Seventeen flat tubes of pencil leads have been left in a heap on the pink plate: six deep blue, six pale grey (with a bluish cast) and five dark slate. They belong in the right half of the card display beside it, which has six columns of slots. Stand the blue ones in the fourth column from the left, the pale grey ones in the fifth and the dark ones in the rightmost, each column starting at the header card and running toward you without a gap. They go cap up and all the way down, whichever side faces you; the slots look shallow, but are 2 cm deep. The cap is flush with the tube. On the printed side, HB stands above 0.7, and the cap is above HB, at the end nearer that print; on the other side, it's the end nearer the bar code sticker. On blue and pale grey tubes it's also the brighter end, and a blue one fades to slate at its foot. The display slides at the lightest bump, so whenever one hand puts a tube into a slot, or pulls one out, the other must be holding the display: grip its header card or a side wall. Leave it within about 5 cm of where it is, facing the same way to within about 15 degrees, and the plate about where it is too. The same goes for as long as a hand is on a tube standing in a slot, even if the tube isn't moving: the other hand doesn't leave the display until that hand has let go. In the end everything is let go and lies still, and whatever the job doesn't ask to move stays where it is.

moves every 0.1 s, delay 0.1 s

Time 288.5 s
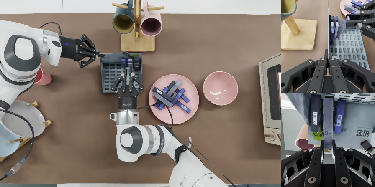C583 R486683300501506600401510501018e559601183 L459682313577564502502500400003e395601199

L497505499
L497505499
L497505499
L497505499
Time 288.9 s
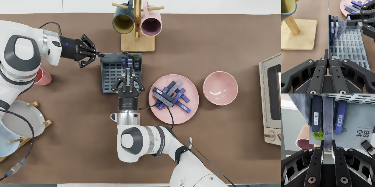C583 R486683300501506600401510501018e560601183 L459682313577564502502500400003e395601199

R500504500 L497505499
R500508500 L497505499
R500510500 L497505499
R500512501 L497505499
R499510501 L497505499
R498508502 L497505499
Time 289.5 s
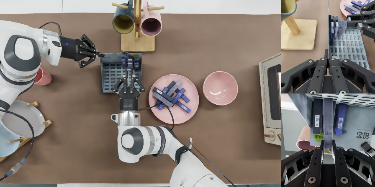C583 R487685299501507600401510501018e560601183 L459682313577564502502500400003e395601199

R497507502 L497505499
R497507502 L497505499
R497506500 L497505499
R497506497 L497505499
R497506495 L497505499
R498505494 L497505499
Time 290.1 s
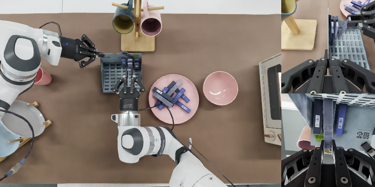C583 R487685299502506600401510501018e559601183 L459682313577564502502500400003e395601199

R496506495499500502490 L497505499
R494506497499499504490 L497505499
R492506497499499506490 L497505499
R491506498499498507490 L497505499
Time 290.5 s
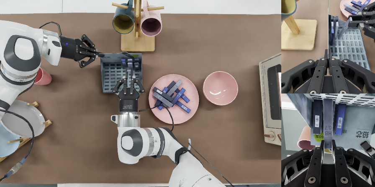C583 R487685298502506600400508501018e559601183 L459682313577564502502500400003e395601199

R492506499499498505490 L497505499
R494506500499498504490 L497505499
R497507501499498502490 L497505499
R500507501 L497505499
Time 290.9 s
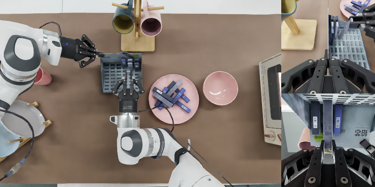C583 R486685298501506600400504501018e559601183 L459682313577564502502500400003e395601199

R502507502 L497505499
R503507503499498501490 L497505499
R503506504 L497505499
R502504505498498501490 L497505499
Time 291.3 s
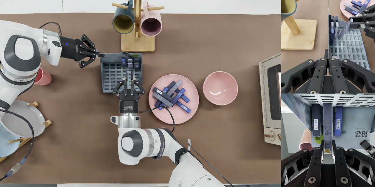C583 R487686297501507600400502501018e559601183 L459682313577564502502500400003e395601199

R502504506498498501490 L497505499
R502504506497498501490 L497505499
R502504506497498501490 L497505499
R502504506498498501490 L497505499
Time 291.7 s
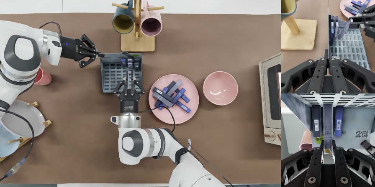C583 R487687297501507600400501501018e559601183 L459682313577564502502500400003e395601199

R501504506498498501490 L497505499
R501504506498498500490 L497505499
R501504506498498500490 L497505499
R501504505 L497505499
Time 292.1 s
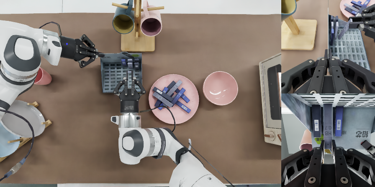C583 R487687298500507600400501500018e559601183 L459682313577564502502500400003e395601199

R501503504 L497505499
R500503502 L497505499
R500503501 L497505499
R500503500 L497505499
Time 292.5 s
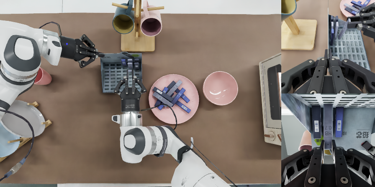C583 R487687299499508600400501499018e560601184 L459682313577564502502500400003e395601199

R500503500 L497505499
R500502500 L497505499
R500502500 L497505499
R500502500 L497505499
R500502500 L497505499
R500502500 L497505499
R500502500 L497505499
R500502500 L497505499
R500502504495500500490 L497505499
R501502508491500501490 L497505499
R500502511486500500490 L497505499
R501502512484501500490 L497505499
R500497507488501499514 L497505499
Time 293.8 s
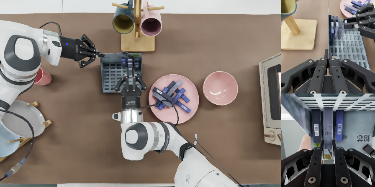C583 R488689301498517599400499498018e562601185 L459682313577564502502500400003e395601199

R499490503494502499514 L497505499
R499490499497502499514 L497505499
R499490497499502499509 L497505499
R497488497 L497505499
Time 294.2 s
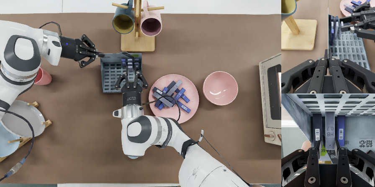C583 R488691303498524597400500498032e563601186 L459682313577564502502500400003e395601199

R497488497 L497505499
R497487498 L497505499
R498488498 L497505499
R499491498 L497505499
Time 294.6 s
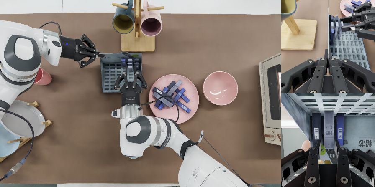C583 R488690303499525597400500499032e563600186 L459682313577564502502500400003e395601199

R500495498 L497505499
R501498498 L497505499
R501491487498500500500 L497505499
R502483476496500500500 L497505499
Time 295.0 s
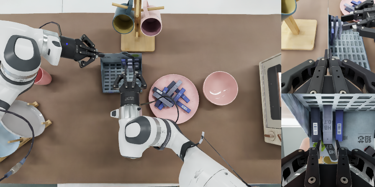C583 R487687303499524597400500499032e564599185 L459682313577564502502500400003e395601199

R503476468488500500500 L497505499
R504472464482500500500 L497505499
R506475467477500500500 L497505499
R507482472476499500500 L497505499
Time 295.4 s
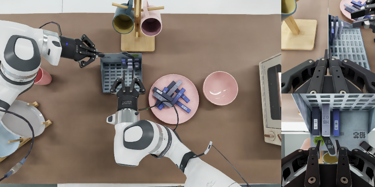C583 R486682295501537593400500501032e567594180 L459682313577564502502500400003e395601199

R508493476475499501500 L497505499
R508502478475499501500 L497505499
R507510479474500501500 L497505499
R506513479474500501500 L497505499
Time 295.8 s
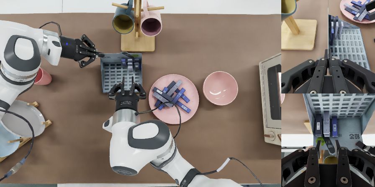C583 R486677288500561579400499501032e573589175 L459682313577564502502500400003e395601199

R505515479475500501500 L497505499
R504516480475500501500 L497505499
R504517482475500501500 L497505499
R505517483475501500500 L497505499
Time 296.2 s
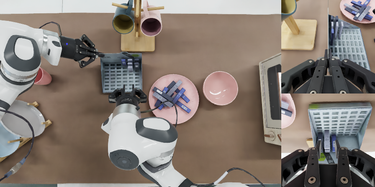C583 R486682280499581558400498501032e575588175 L459682313577564502502500400003e395601199

R504518484475501499500 L497505499
R502520485475501499500 L497505499
R499523486474502500500 L497505499
R497527488473502500500 L497505499
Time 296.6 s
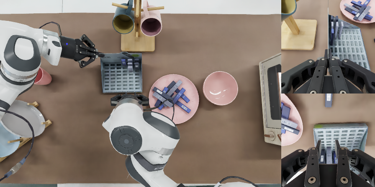C583 R488685272500594535400499502032e577589176 L459682313577564502502500400003e395601199

R496530490473502500500 L497505499
R496532491472502500500 L497505499
R495536491472502500500 L497505499
R495539491472502501500 L497505499
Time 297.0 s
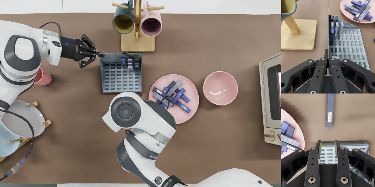C583 R489691265501600509400500503032e576592183 L459682313577564502502500400003e395601199

R495539496479502501500 L497505499
R496538501486502501500 L497505499
R497531504492502500500 L497505499
R498524504494502500500 L497505499
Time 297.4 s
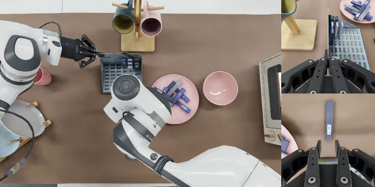C583 R488701262500600490400500503032e574599191 L459682313577564502502500400003e395601199

R499517505496502500500 L497505499
R500514506497502500500 L497505499
R500513506 L497505499
R500514506 L497505499
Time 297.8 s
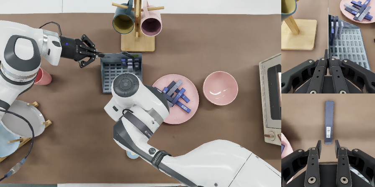C583 R487706261500599488400501503032e573601193 L459682313577564502502500400003e395601199

R500515507 L497505499
R500517507 L497505499
R500517508 L497505499
R499518508 L497505499
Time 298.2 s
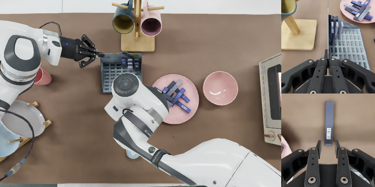C583 R488707261501599487400501503032e573602194 L459682313577564502502500400003e395601199

R500517509 L497505499
R500517509 L497505499
R501516509 L497505499
R501516509 L497505499
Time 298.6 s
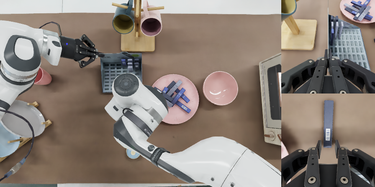C583 R487710261500599486400500503032e573603195 L459682313577564502502500400003e395601199

R502514509 L497505499
R502513509 L497505499
R502511509 L497505499
R502511509 L497505499
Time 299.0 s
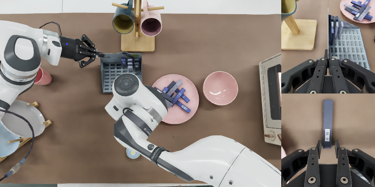C583 R487711261500599485400500503032e572604196 L459682313577564502502500400003e395601199

R503510509 L497505499
R503510509 L497505499
R503510509 L497505499
R502507508 L497505499
R501504506 L497505499
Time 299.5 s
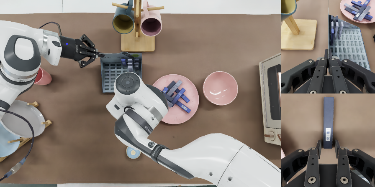C583 R487713262499599485400500504032e572604196 L459682313577564502502500400003e395601199

R500500500500500500500 L497505499
R500500500 L497505499
L497505499
L497505499
R500500500500500500469 L497505499
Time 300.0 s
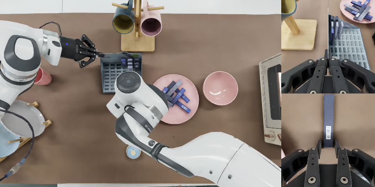C583 R487713262499599485400500505032e573605197 L459682313577564502502500400003e395601199

R500500500500500500469 L497505499
R500500500500500500469 L497505499
R500501499500500500483 L497505499
R500501499500500500483 L497505499
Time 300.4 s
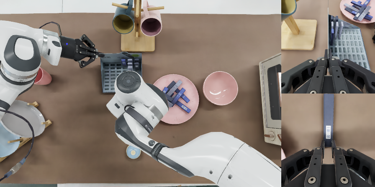C583 R487713263499599485400499505018e573605197 L459682313577564502502500400003e395601199

R500501499500500500483 L497505499
L497505499
L497505499
L497505499
L497505499
R500490499 L497505499
R500480499 L497505499
R500463499503499499490 L497505499
R501447499506498499490 L497505499
R504444497513495497490 L497505499
R507447495520493495490 L497505499
R510456492524492493490 L497505499
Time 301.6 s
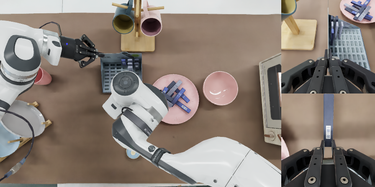C583 R484703265498600492400498502018e573602194 L459682313577564502502500400003e395601199

R510466489526492492490 L497505499
R511472488527493492490 L497505499
R512474490528494492490 L497505499
R514474493528494492490 L497505499
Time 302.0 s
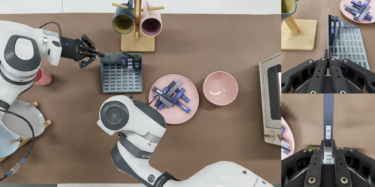C583 R483695264502599516400504491018e574594184 L459682313577564502502500400003e395601199

R515473494528494492490 L497505499
R514472495527494492490 L497505499
R514471495527495492490 L497505499
R513470496527495492490 L497505499
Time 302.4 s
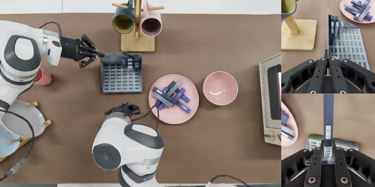C583 R483691263507591542402515484018e573590177 L459682313577564502502500400003e395601199

R512469496527495492490 L497505499
R512469496527496491490 L497505499
R513468496527496491490 L497505499
R514467496527497490490 L497505499
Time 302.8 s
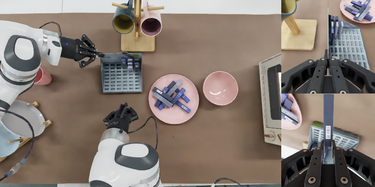C583 R482686262510576564406528482018e573588171 L459682313577564502502500400003e395601199

R513466497528497490490 L497505499
R513465497528498490490 L497505499
R513464497528498490490 L497505499
R512464498528498490490 L497505499
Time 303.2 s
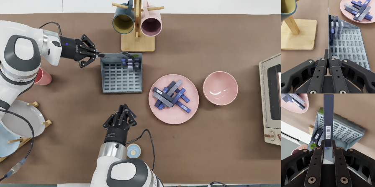C583 R482681262513557581411542485018e571587168 L459682313577564502502500400003e395601199

R511465498528498490490 L497505499
R510466498528499490490 L497505499
R508468499527499489490 L497505499
R506476500520500493490 L497505499
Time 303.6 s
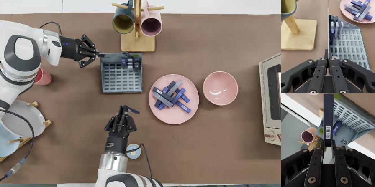C583 R483674261515532593417556494018e568588166 L459682313577564502502500400003e395601199

R505484501513500497490 L497505499
R505487503508501500490 L497505499
R506486504506501501490 L497505499
R507486504505501501490 L497505499
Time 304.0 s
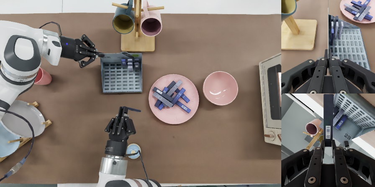C583 R482672260516522596421561499018e566589166 L459682313577564502502500400003e395601199

R506486503505501501490 L497505499
R505488501504501501490 L497505499
R504490499503501501490 L497505499
R503492498 L497505499
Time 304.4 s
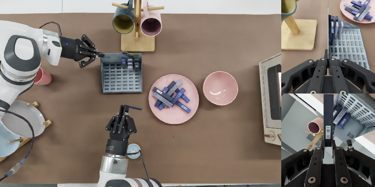C583 R483671261517519597420560502018e566589166 L459682313577564502502500400003e395601199

R502494499 L497505499
R502496499 L497505499
R503498499 L497505499
R503500499 L497505499
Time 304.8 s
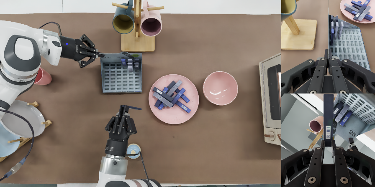C583 R483669261517517597420560503018e566588165 L459682313577564502502500400003e395601199

R502502499 L497505499
R501502499 L497505499
L497505499
L497505499
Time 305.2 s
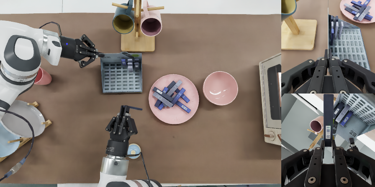C583 R484669261517517597420560503018e567588165 L459682313577564502502500400003e395601199

L497505499
L497505499
Re501500500 L497505499
Re501500500 L497505499
Re501500500 L497505499
Re501500500 L497505499
L497505499
L497505499
L497505499
L497505499
L497505499
L497505499
L497505499
L497505499
L497505499
L497505499
L497505499
L497505499
L497505499
R504496511503499507490 L497505499
R508492522506498514490 L497505499
R512489531509496519490 L497505499
R515487536511495521490 L497505499
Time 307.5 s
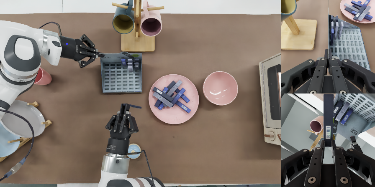C583 R485668264515517597415553504018e568588165 L459682313577564502502500400003e395601199

R517488535511495522490 L497505499
R516487533511494523490 L497505499
R514486532511493523490 L497505499
R513486531511493523490 L497505499
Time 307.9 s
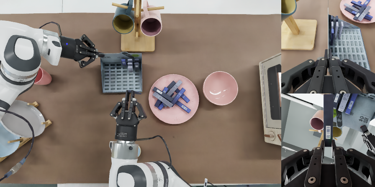C583 R489664275509509599405531505018e571587167 L459682313577564502502500400003e395601199

R513486531510493522490 L497505499
R513486531510493522490 L497505499
R508492531507494515490 L497505499
R503498530505496509490 L497505499
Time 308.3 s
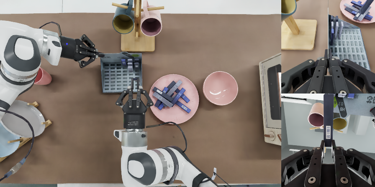C583 R494660286502500600400508502018e573587169 L459682313577564502502500400003e395601199

R498508527503497504490 L497505499
R492516527502497502490 L497505499
R489527524501497501490 L497505499
R488535523 L497505499
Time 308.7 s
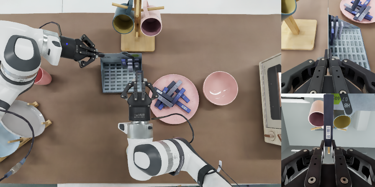C583 R497660291501498600400503501018e573588172 L459682313577564502502500400003e395601199

R487539520 L497505499
R487539518502499499490 L497505499
R488528515503499499490 L497505499
R488524514504500498490 L497505499
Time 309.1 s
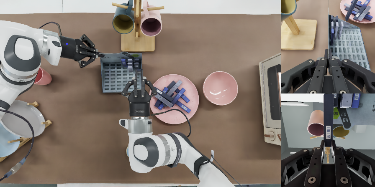C583 R497670295500500600400503500018e570591177 L459682313577564502502500400003e395601199

R487521513504500497490 L497505499
R487518512504499497490 L497505499
R487522511502499495490 L497505499
R487525510502499494490 L497505499
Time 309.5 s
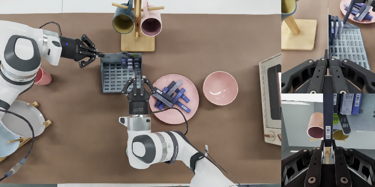C583 R496673296501498600400504501018e568593179 L459682313577564502502500400003e395601199

R487528510501500493490 L497505499
R488530510501500493490 L497505499
R489533509500500494490 L497505499
R490536509500500494490 L497505499
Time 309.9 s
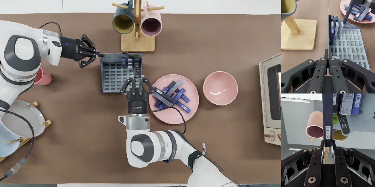C583 R495673297501497600400508502018e567595180 L459682313577564502502500400003e395601199

R491538508499499495490 L497505499
R492537507499499495490 L497505499
R492537507498499496490 L497505499
R493537506498499496490 L497505499
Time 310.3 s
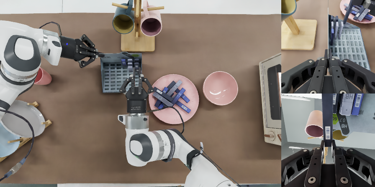C583 R495673298502495600400509502018e567595181 L459682313577564502502500400003e395601199

R493537506498499497490 L497505499
R493537506498499497490 L497505499
R493537506498499497490 L497505499
R493537506498499497490 L497505499
R493537506498499497490 L497505499
R493537506498499497490 L497505499
R493537506498499497490 L497505499
R493537506498499497490 L497505499
R493537506498499497490 L497505499
R493537505498499497490 L497505499
R500500500500500500490 L497505499
L497505499
L497505499
L497505499
R500498500 L497505499
R500496500 L497505499
R500491499 L497505499
R499487498 L497505499
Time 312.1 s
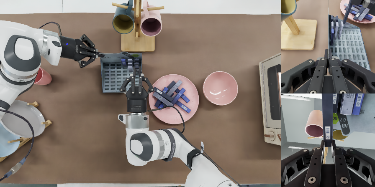C583 R495672298501495600400509502018e567595181 L459682313577564502502500400003e395601199

R499478497 L497505499
R499471496 L497505499
R501457491 L497505499
R502446486 L497505499
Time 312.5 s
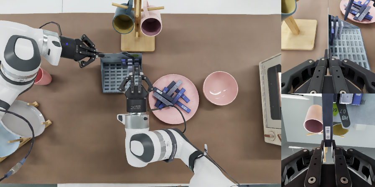C583 R494666298501495600400508501018e569593178 L459682313577564502502500400003e395601199

R503450473 L497505499
R503459461 L497505499
R503471453 L497505499
R503486448500501497490 L497505499
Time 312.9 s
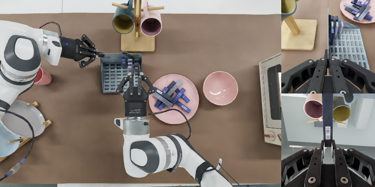C583 R494651293501495600400507501018e574587170 L459682313577564502502500400003e395601199

R504496446500501497490 L497505499
R506501446501502497490 L497505499
R505509447500503494490 L497505499
R503514449499503492490 L497505499
